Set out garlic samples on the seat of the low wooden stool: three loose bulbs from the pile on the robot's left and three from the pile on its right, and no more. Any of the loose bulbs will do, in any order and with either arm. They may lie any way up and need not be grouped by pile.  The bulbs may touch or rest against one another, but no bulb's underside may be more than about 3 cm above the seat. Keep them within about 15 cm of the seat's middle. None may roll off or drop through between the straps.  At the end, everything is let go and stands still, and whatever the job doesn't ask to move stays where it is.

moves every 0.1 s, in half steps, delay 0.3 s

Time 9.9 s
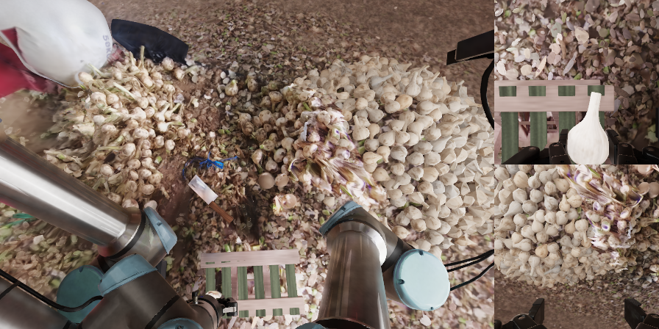C570 R595585328498587549400500496088 L470674216500600500400500497045

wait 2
L503510500
L504522498
L504534498
L504542498
L504546498
L504548498
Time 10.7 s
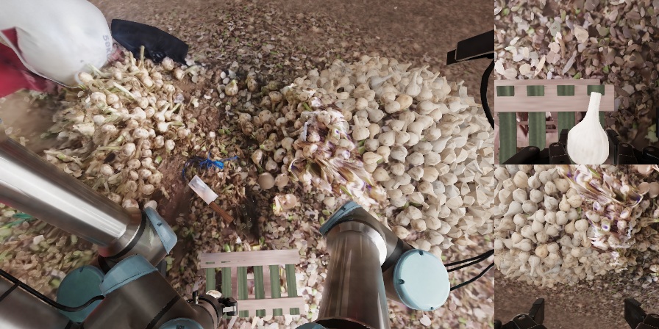C570 R595585328498587549400500496088 L470675216500600500400500497045

L505548497
L505548497
L504538498
L501530498
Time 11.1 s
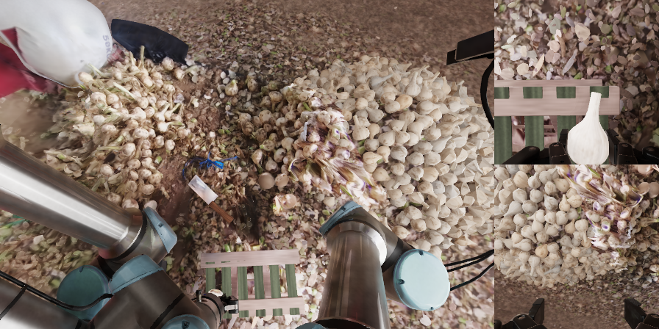C570 R595585328498587549400500496088 L471681216500600500400500497045

L501520498498500499514
L501512498498500499511
L501506498498500499511
L500504500500500500511
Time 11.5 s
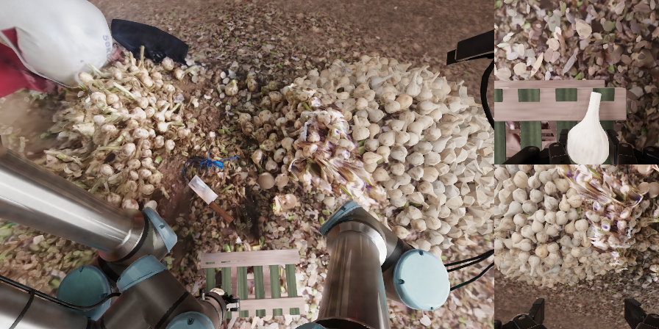C570 R595585328498587549400500496088 L471686216500600500400500497045

L500490500500500500511
L500476500
L500464500
L503454497
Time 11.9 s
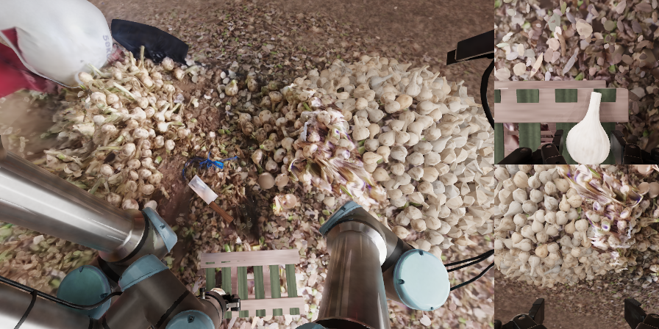C570 R595585328498587549400500496088 L471687216500600500400500497056

L501450498
L501448498
L501448498
L501448498
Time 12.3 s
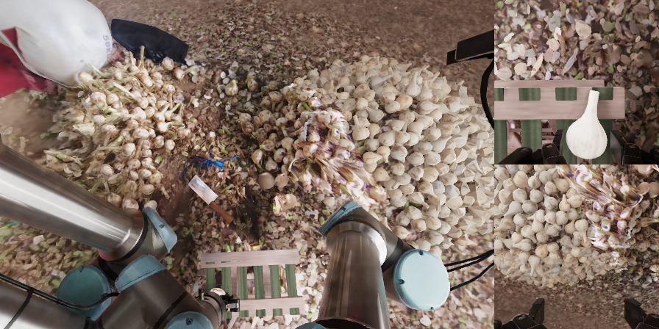C570 R595585328498587549400500496088 L471684216500600500400500497056

L501456498
L501468498
L501480498
L501488498
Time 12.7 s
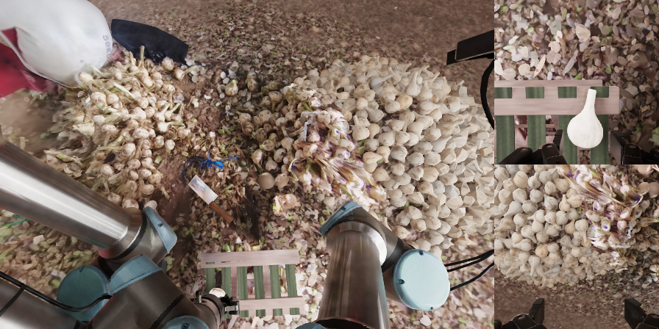C570 R595585328498587549400500496088 L471678216500600500400500497056

L501492498
L501494498
hold
hold
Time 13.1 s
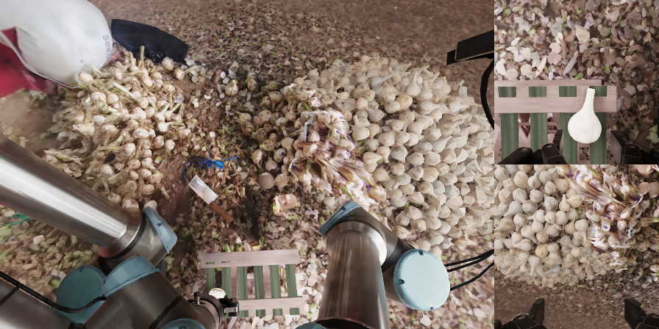C570 R595585328498587549400500496088 L471675216500600500400500497056

hold
hold
hold
L500504503
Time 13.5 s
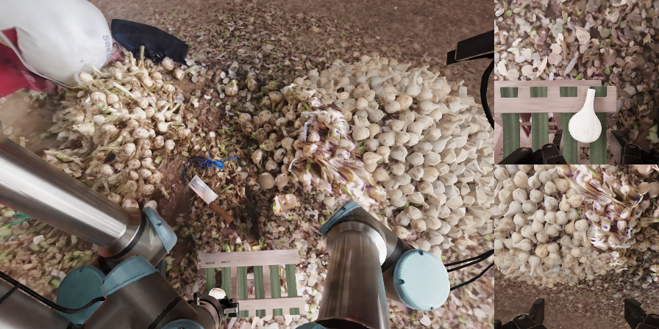C570 R595585328498587549400500496088 L471674216500600500400500497056

L502506513500498500500
L506510529500494500500
L508516549500490500500
L509522572500486500500
L506528593500482500500
L502532613500478500500
L495536634500476500500
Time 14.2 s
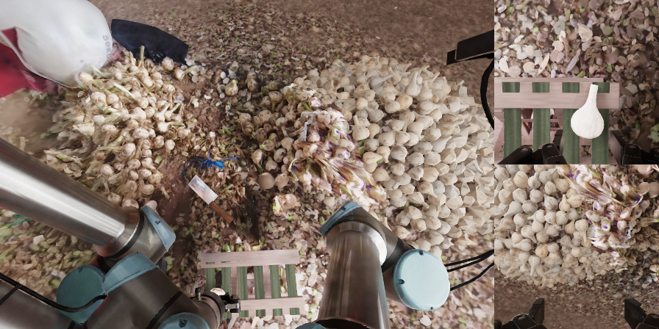C570 R595585328498587549400500496088 L472675218500600500400500495056

L483540650500472503500
L468544664500470503500
L450548672500466503500
L430550678500464500500
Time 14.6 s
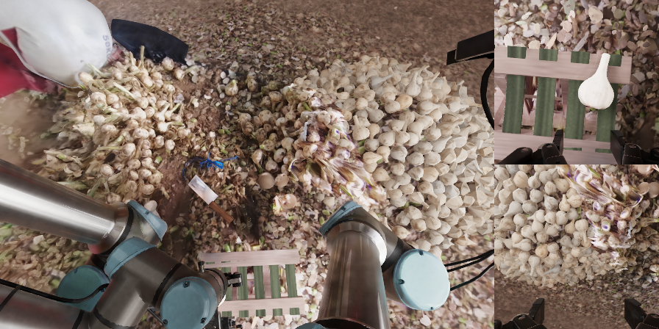C570 R595585328498587549400500496088 L473678231501600500401501486056

L408550678500464500500
L387550672500462500500
L368550663500462500500
L349550652500462500500
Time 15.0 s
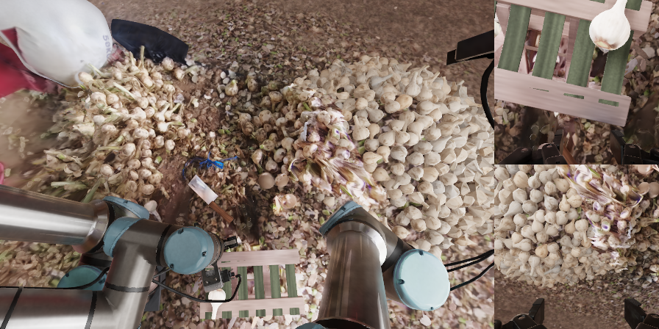C570 R595585328498587549400500496088 L469684251500600500404500473056

L335548634500462500500
L322548615500462500500
L315544593499462502500
L314542573499464502500
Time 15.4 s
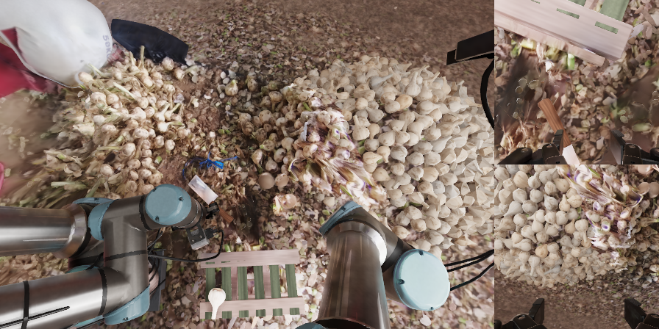C570 R595585328498587549400500496088 L454689272500600500409500458056

L316540552499466502500
L322536533500468500500
L334532517500470500500
L349528503500472500500
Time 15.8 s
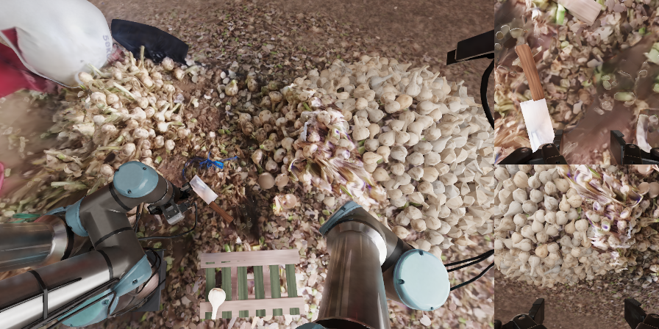C570 R595585328498587549400500496088 L433695285500600500417500444056

L368524493500476500500
L389520488500480500500
L411516486500484500500
L437512487500488500500
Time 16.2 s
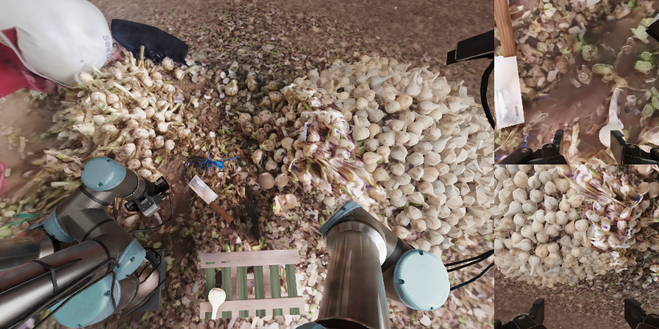C570 R595585328498587549400500496088 L413699288500600500425500434056

L458508490498492499500
L477506493
L488504495
L495502496
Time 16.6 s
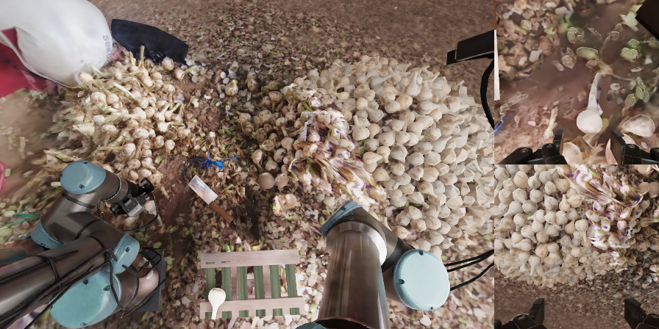C570 R595585328498587549400500496088 L402701287500600501430500429056

hold
hold
hold
hold
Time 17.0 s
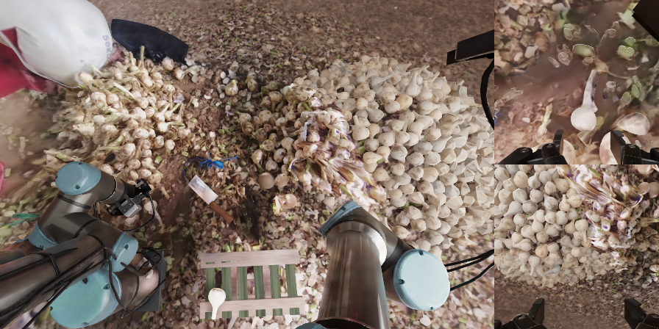C570 R595585328498587549400500496088 L400701286500600500431500428056

hold
L500512500
L500524500
L500536500499500502500
L500542500
L500546500497500500500
L500548500
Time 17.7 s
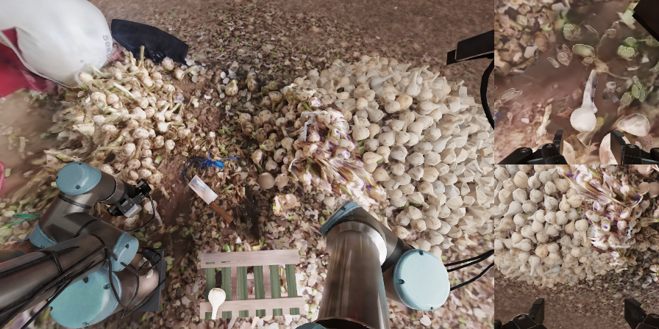C570 R595585328498587549400500496088 L400702286501600500431500428056

L500548500
L500548500
L500548500
L500550500
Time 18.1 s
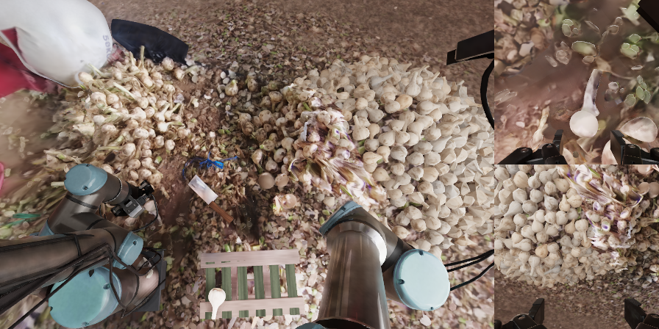C570 R595585328498587549400500496088 L400708286500600499431499428056

L498550499
L498550499
L498550499
L498546499
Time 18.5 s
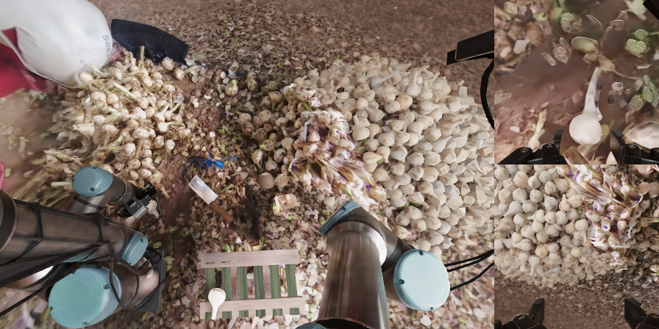C570 R595585328498587549400500496088 L400713286500600498431499428056

L500538500
L500530500
L502520501
L502514501
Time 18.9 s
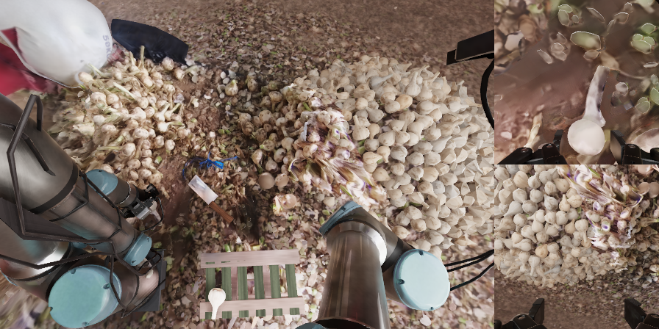C570 R595585328498587549400500496088 L400719286500600498431499428056

L502510501500500500460
L502506501500500500460
L502504501500500500460
hold
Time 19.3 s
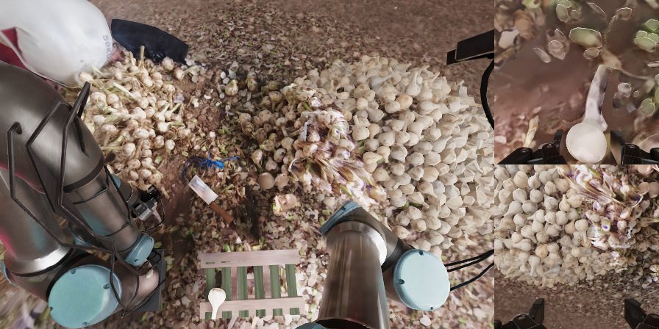C570 R595585328498587549400500496088 L400722286500600498431499428056

L500490503500500500460
L500478503500500500460
L500466503500500500460
L500456503500500500460
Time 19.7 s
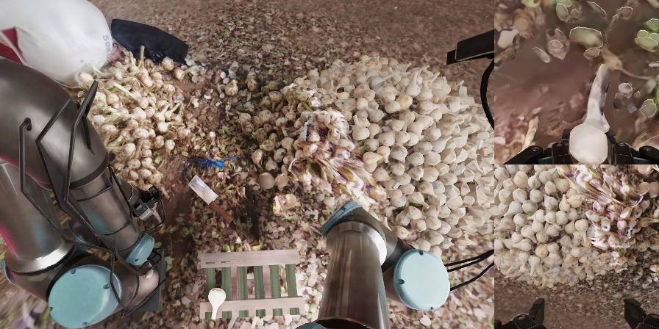C570 R595585328498587549400500496088 L400723286500600498431499428040

L500452500
L498450499
L500450497
L500450497
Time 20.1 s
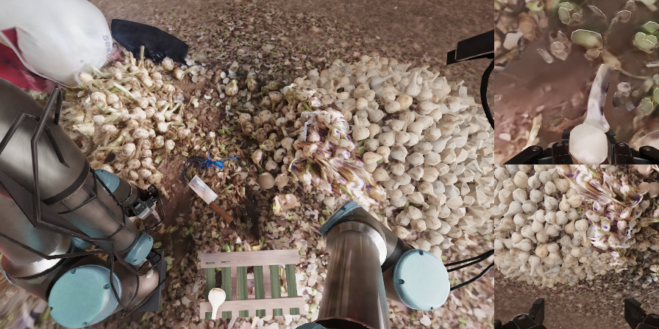C570 R595585328498587549400500496088 L400720287500600498431499428040

L500458497
L498458499
L498458499
L500454500
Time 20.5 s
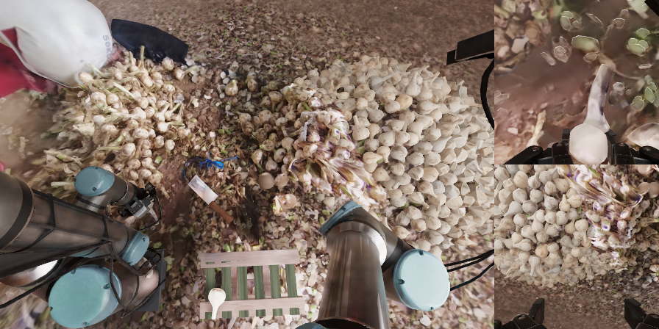C570 R595585328498587549400500496088 L400714286500600498431499428040

L500452500
L500450500
L500450500
L500454500
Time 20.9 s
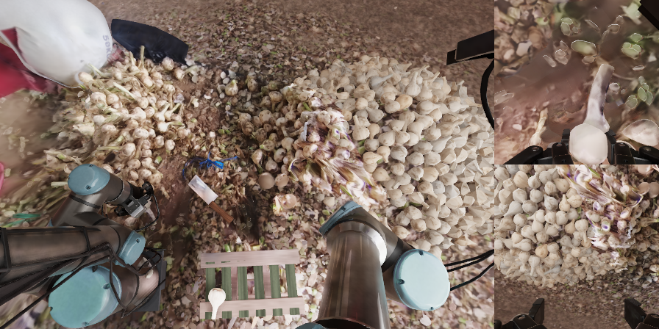C570 R595585328498587549400500496088 L400709286500600498431499428040

L500466500
L500476500
L500486500
L500492500
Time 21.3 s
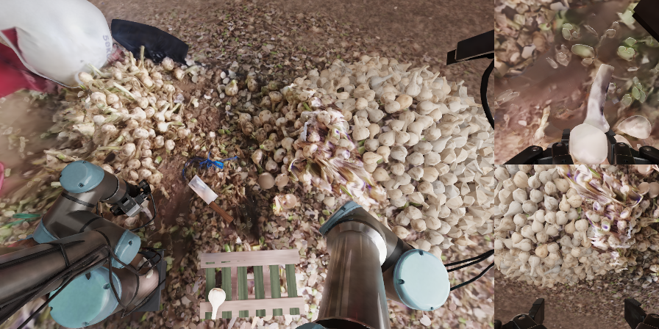C570 R595585328498587549400500496088 L400703286500600498431499428040

hold
hold
hold
L505500504
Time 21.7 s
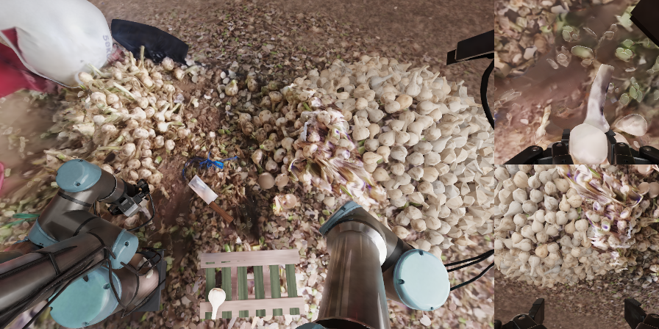C570 R595585328498587549400500496088 L400701286500600498431499428040

L516498509500504500490
L536494516500508500490
L561490521500512500490
L591484527500518500490
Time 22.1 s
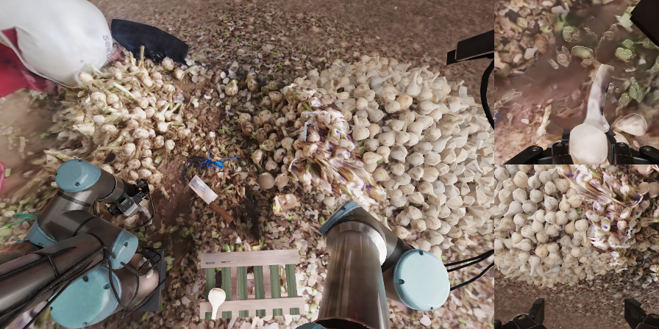C570 R595585328498587549400500496088 L400700286500600498431499428040

L619478527500522500490
L649474524500526500490
L675468515502530501490
L698462498502534501490
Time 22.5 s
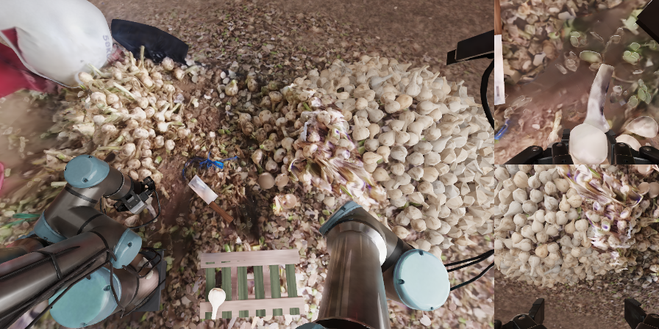C570 R595585328498587549400500496088 L406699289500600498428499431040

L718456478502536501490
L731452452502540501490
L737446423502542501490
L738442392502542501490
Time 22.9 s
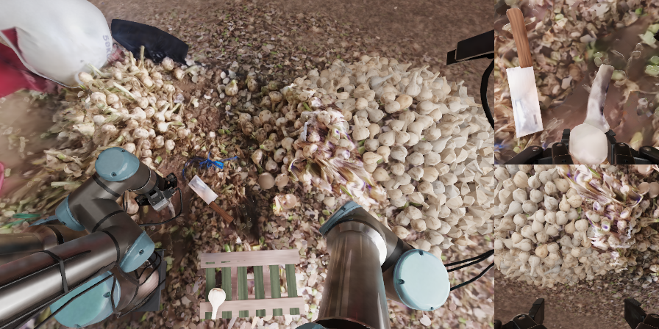C570 R595585328498587549400500496088 L426696291500600498420499440040

L680456407500532500490
L672454385501532498490
L662450363501534498490
L663444332501536498490
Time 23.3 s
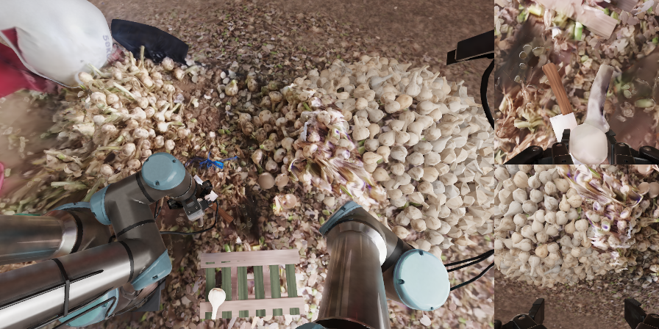C570 R595585328498587549400500496088 L454689284499600499411499454040

L657440305501540498490
L616452343500530500490
L600452335500530500490
L581452329500528500490
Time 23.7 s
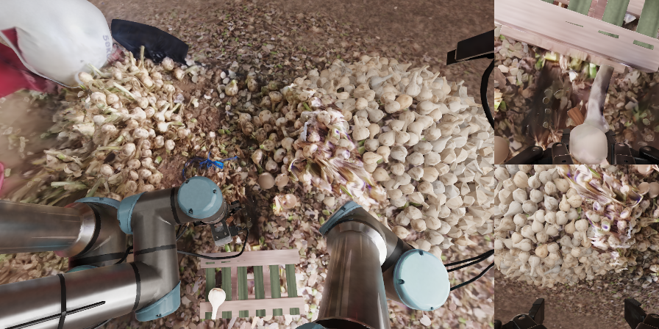C570 R595585328498587549400500496088 L475683268500600499405499467040

L571450315501530498490
L558450312501530498490
L543452320501528498490
L529458342501524498490
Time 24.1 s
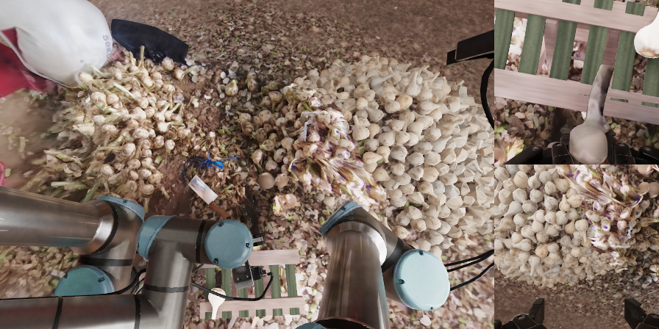C570 R595585328498587549400500496088 L488677248500600499402499480040

L517466371500520500490
L509476407500514500490
L505484440500508500490
L502492464
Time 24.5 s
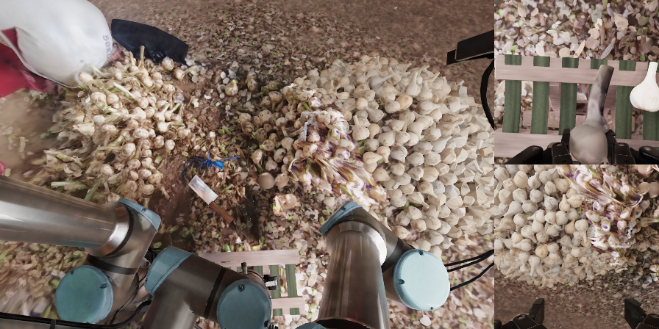C570 R595585328498587549400500496088 L494671226500600500400500492040

L500496482
L501500490
L501500496
hold
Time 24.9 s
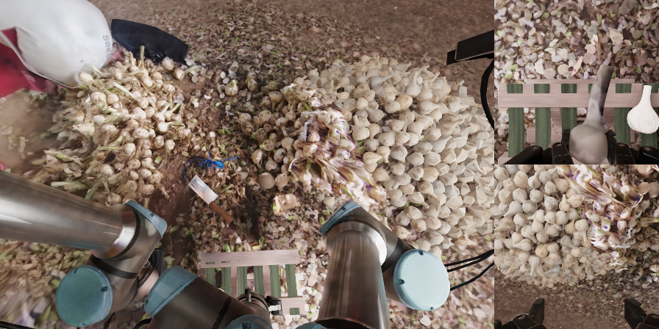C570 R595585328498587549400500496088 L495669218500600500400500496040

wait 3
L502512501
L502524501
L500536500
L499546502
L497550503
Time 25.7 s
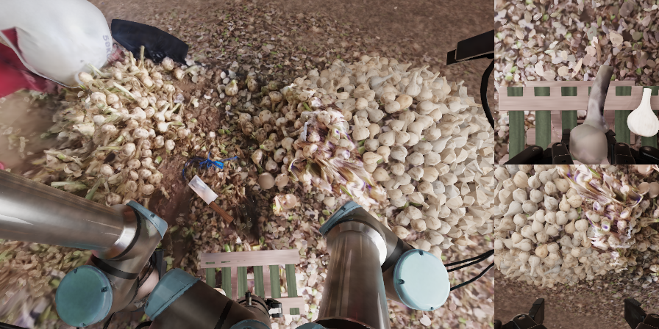C570 R595585328498587549400500496088 L495669216500600500400500496040

L497550503
L497550503
L497550503
L496542502
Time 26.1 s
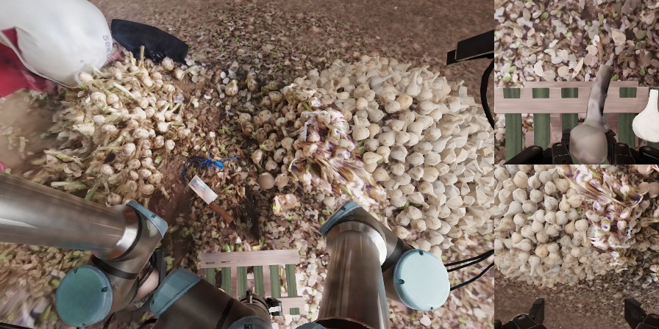C570 R595585328498587549400500496088 L496674216500600500400500496040

L496542502
L496544502
L499540502
L499532502
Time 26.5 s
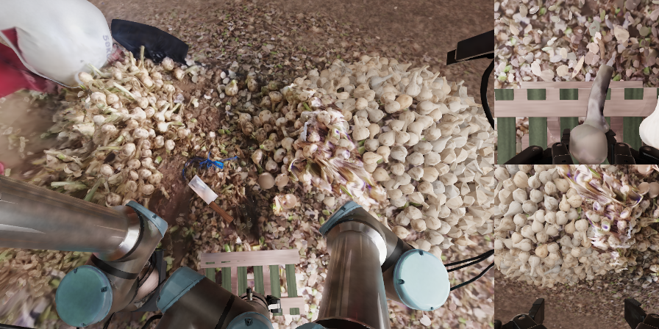C570 R595585328498587549400500496088 L496679216500600500400500496040

L499526502
L497518503502500501514
L497512503502500501511
L496508502502500501511
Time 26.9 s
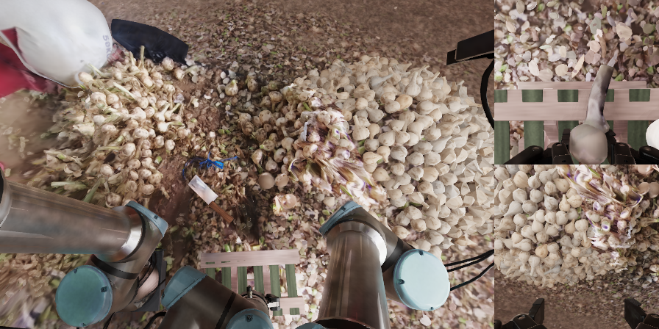C570 R595585328498587549400500496088 L496684216500600500400500496040

L497506503500500500511
L497492503500500500511
L499478502
L499466502
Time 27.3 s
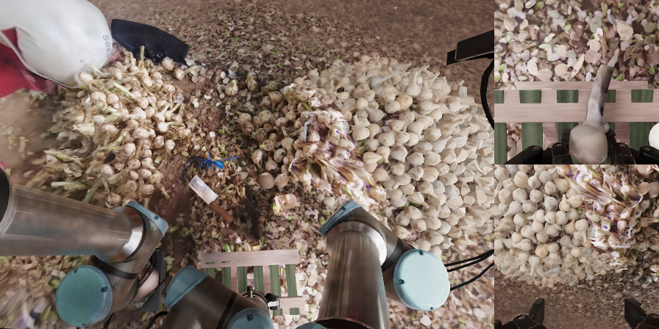C570 R595585328498587549400500496088 L496685216500600500400500496046

L499456502
L500450500
L500448500
L500448500
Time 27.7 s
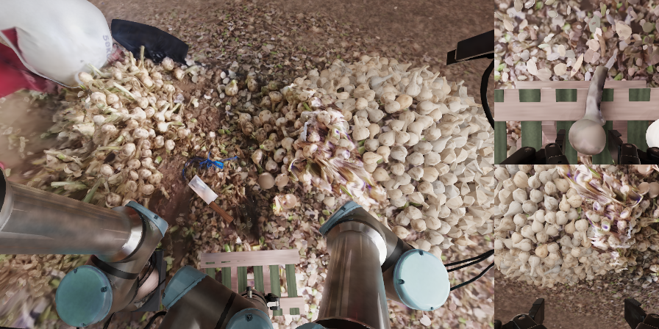C570 R595585328498587549400500496088 L495684217500600500400500496051

L501448498
L501456498
L501468498
L500480500
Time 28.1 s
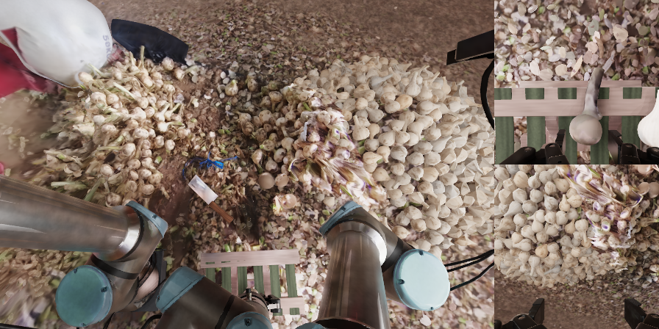C570 R595585328498587549400500496088 L495678217500600500400500496051

L500488500
L502492501
L503494500
L503496500
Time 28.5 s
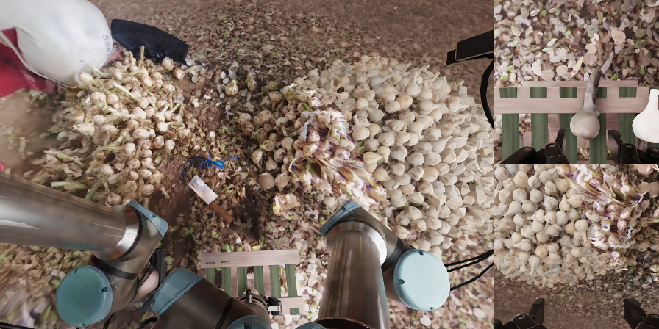C570 R595585328498587549400500496088 L495674217500600500400500496051

hold
hold
hold
hold
